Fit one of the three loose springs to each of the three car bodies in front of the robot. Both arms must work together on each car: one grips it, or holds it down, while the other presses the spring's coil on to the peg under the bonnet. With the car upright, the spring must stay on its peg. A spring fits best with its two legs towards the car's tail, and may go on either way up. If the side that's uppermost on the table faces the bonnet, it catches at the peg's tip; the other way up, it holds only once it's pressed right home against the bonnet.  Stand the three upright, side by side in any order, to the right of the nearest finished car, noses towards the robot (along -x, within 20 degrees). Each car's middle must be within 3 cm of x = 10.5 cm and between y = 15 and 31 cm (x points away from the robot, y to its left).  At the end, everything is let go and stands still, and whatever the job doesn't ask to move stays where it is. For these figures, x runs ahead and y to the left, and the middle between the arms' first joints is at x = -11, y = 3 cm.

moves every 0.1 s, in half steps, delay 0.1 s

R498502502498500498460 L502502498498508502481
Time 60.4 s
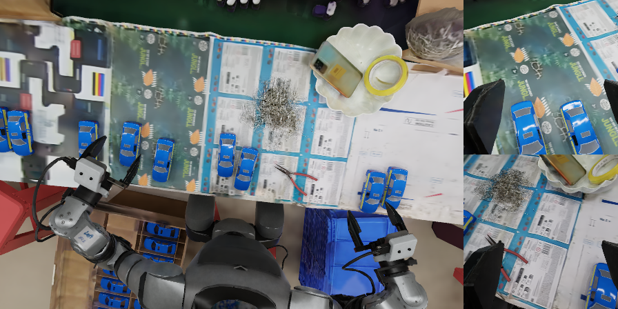C600 R576651193478559578597506523080e567645128 L439655227539558572589497455080e428651163

R497506507496498499460 L503506495497516507481
R494510511491498497460 L507510491496530511489
R493512515491496495469 L508510490496540513500
R491516518487496494481 L510510488496544515500
R489520520485496493492e525480516 L510510488496546515500e479462485
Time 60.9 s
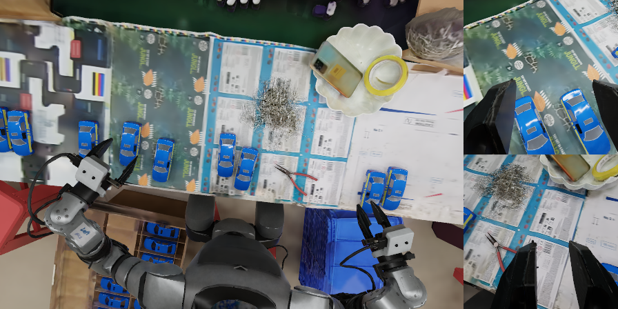C600 R574653195477563574597506525019e569644130 L439657225547564561579501438061e426648161

R490522522482496491500e528478520 L510512488496544515500e478456488
R483522521483494495500 L510508490498546513500
R489516516489496496500 L510502496501530506500
R490518514487498496500 L507502493499530508500
R491518518485496494500 L506506489498534511500e486464502
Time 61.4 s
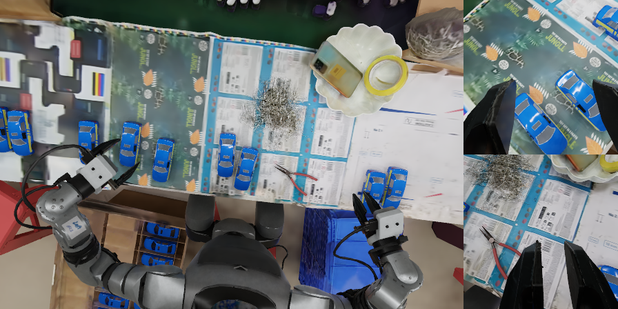C600 R572657199480572566596503526017e574641136 L441660223556570544558505419062e422641160

R490514514487496496500 L505504493498528511500e486460500
R492518514487496496500 L507504493499530508500
R491520516487498494500e517482528 L509502494499534506500
R493514515489496494500e516478522 L505502495499528506500
R488516514487496496500 L505502495499530508500e492462512
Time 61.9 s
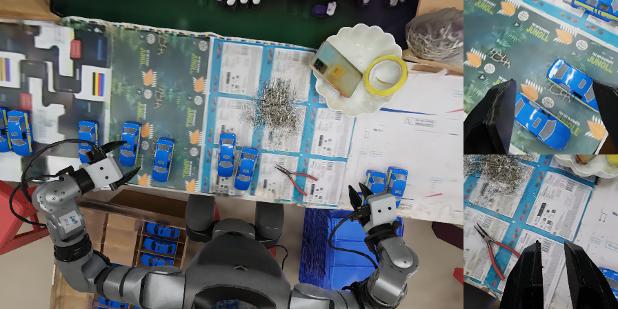C600 R570661203481579558596502529017e577639142 L442662221559576528537505407061e420635162

R489516520487496496500 L505506491498532511500e492454514
R491512516489496498500 L505498495501528508500
R488516512486496498500 L508500497501528504500
R489518518487496494500 L507502495499532508500
R489512516489496496500 L505500495499528508500e499462520
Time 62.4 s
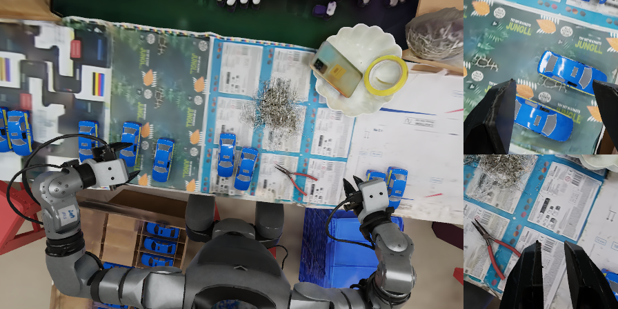C600 R569663208483584551595500532017e580635148 L442664219557581513515505401061e419628165

R490518514487496496500 L503504493499528508500e499458518
R491516516485496494500 L505502495499532508500
R493512515489496496500 L508498501503526504500
R490516512486498498500 L505502495501528504500
R491516518487498496500 L505506493501532506500
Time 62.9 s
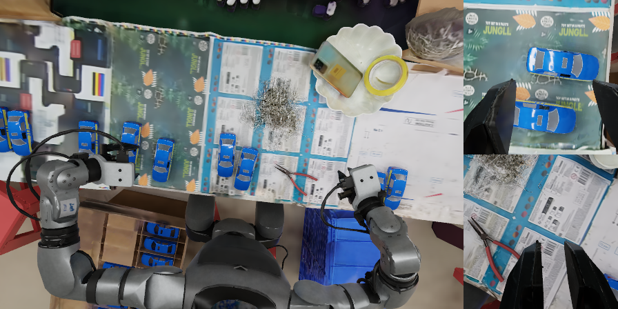C600 R567668210484589542594501534017e582631156 L443666216552585499493503400061e420622170

R493510517489496496500e503474530 L503502495503528506500e508460523
R494516513487496494500e503474528 L503506493503528508500e508460523
R493516517487496494500 L505506493503532508500
R489510518491498497500 L508504499504524501500
R492514514489498496500 L500512490501526508500
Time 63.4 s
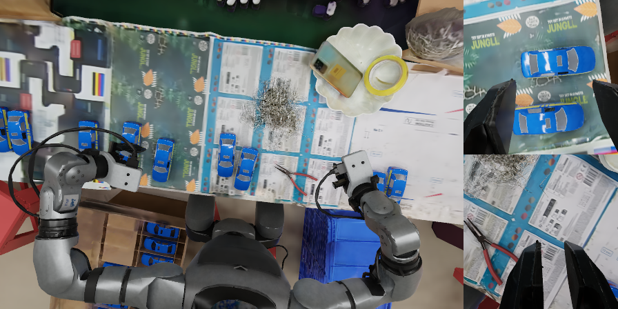C600 R564671215487593533593500537017e581627164 L445668215546588488467504406061e421619174

R491516516487496494500e493486540 L498514486502530512500
R493510517489496496500e496478533 L501506496506528509500
R496514515487498494500 L501506494506530509500
R493516519487498496500 L501506494508534509500e504496511
R493510519491498495500 L501504496509528507500e504488510
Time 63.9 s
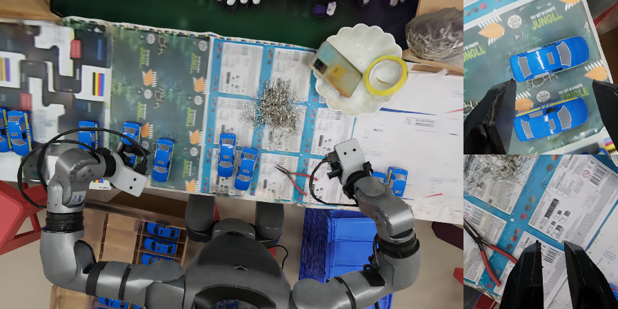C600 R562674218488596525592501540017e580626171 L445670213537591481448503414061e421622176

R499512516490498492500 L501508492507528507500
R496510521488498492500e484480539 L503510493509532507500
R496506521493498493500e487476533 L504504499511528504500
R495512519489498496500 L504502497513530504500e503490506
R489514520487496498500 L504504497513534506500e503486506
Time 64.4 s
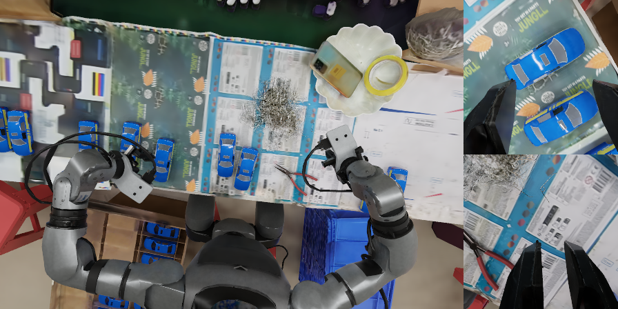C600 R561677221492599515591501542017e576624180 L445673211529593479431505427061e421622177

R496506525493498495500 L504504497511528504500
R500508522493498493500 L503508493509528505500
R495508527491496493500e472478539 L503506493513532504500
R495504527495496493500e476474535 L504502497513528504500
R499512520493498493500 L504502499511526504500
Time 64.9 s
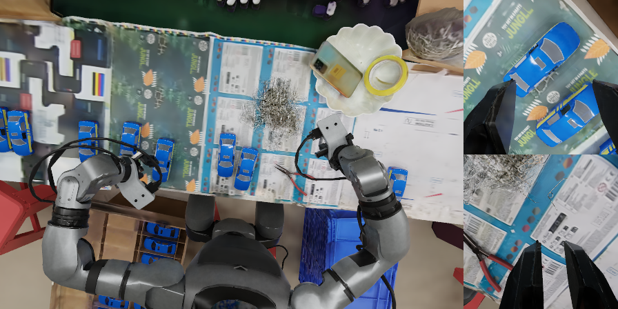C600 R559680226496600507589500545017e571623187 L446675209520596480416506446061e421621178

R495518517491498497500 L505502503513526504500
R490516526493496495500 L507502503513528504500
R499516527497498494500 L507502503515530504500
R502518522499500494500 L506502501513530504500e500490502
R500516522499498496500 L506502501513530502500e500488502
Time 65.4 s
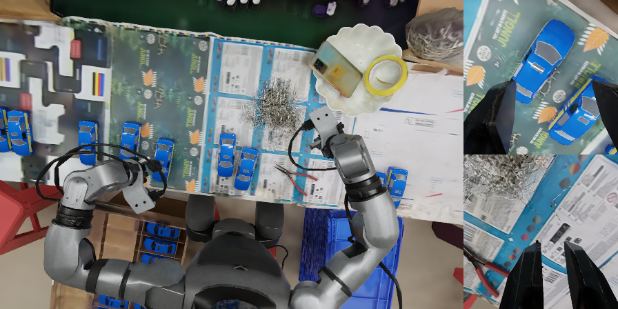C600 R557687227498600498589503546017e565623193 L446676208513598483407507464061e421621178

R499506520 L504502497509520503500
R503504520 L503506493507520503500
R501504518 L504502499511522504500
R497510519 L504504499511526504500
R500504514e489492508 L504500501508518501500
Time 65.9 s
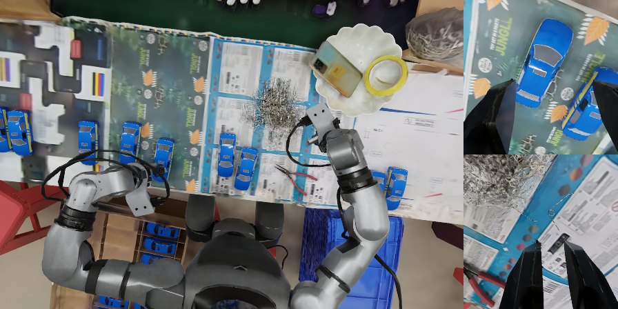C600 R557691228499600497588503547017e563625195 L447678206508599487402505482061e421620178

R503502516e491490508 L504500501511522502500
R498502514 L506502501511526502500
R498504514 L506504501513528504500
R496498513 L504504501513528504500
R498494513 L506506499513528504500
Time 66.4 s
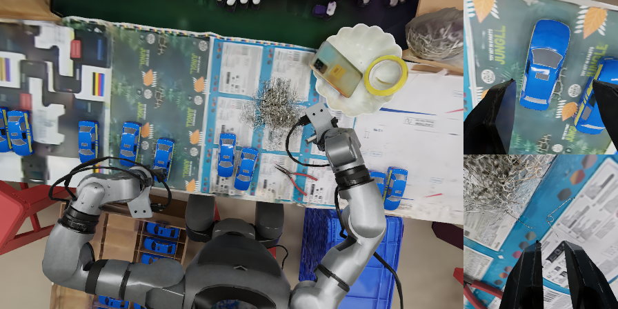C600 R557694228499600497588502547017e562626196 L447680205504600491400504500061e421620178

R498490513 L504504501513528504500
R498490513 L505502503509520503500
R498490513 L503502506506512501500
R496490513 L505504505504506499500
R498490511 L503504504504506499500
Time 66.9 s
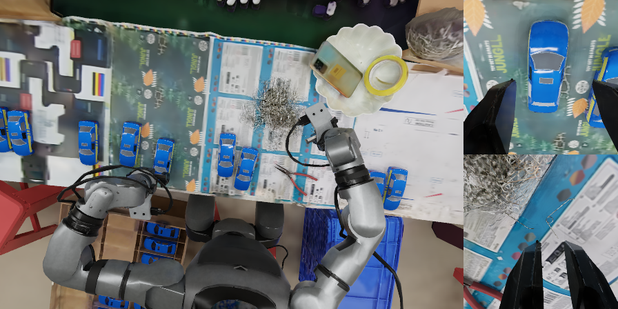C600 R558694229499600498588501547017e561626196 L448681205500600496401501513061e421621178

R497492509 L505506503504506499500
R499496504 L503506504504504499500
L505506505504504499500
L503506506
L505508503504504499500
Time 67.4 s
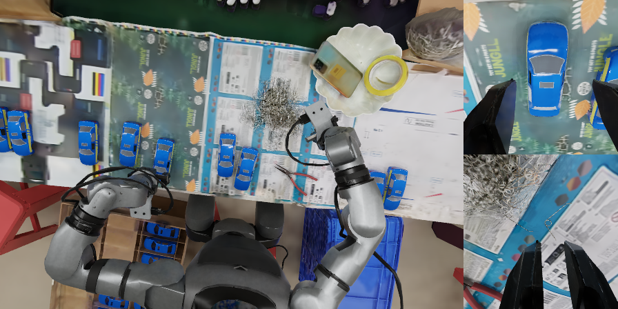C600 R557693230499600499588501547017e561625196 L448683205500600497401500517061e421623178

L503508504504504499500
L505506505504506499500
L503502508
L503500506
L501498504
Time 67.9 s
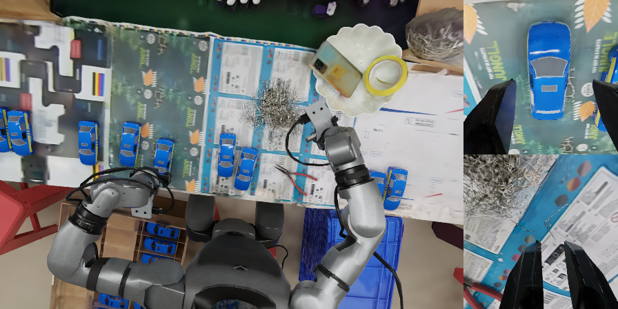C600 R557693230499600499588501547017e561625196 L448685204499600498402500520061e421624178

L503498504
L503496504
L503496504
L503498504
L503498504
L503498504
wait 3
